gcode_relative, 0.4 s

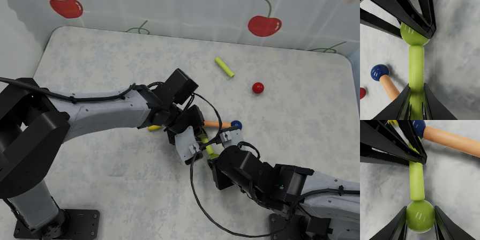R 163 -84 38, 48 40 -78, 39 -89 -23, 34. L 228 -47 39, -8 -61 -79, -35 76 -55, 16. Camera -11 2 696, 40 2 -92, 2 -100 -1

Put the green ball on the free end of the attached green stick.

T1 G91 G1 X0.0 Y0.0 Z0.0 A0.0 B0.0 C0.0 S0.0
T2 G91 G1 X0.0 Y0.0 Z0.0 A0.0 B0.0 C-0.1 S0.0
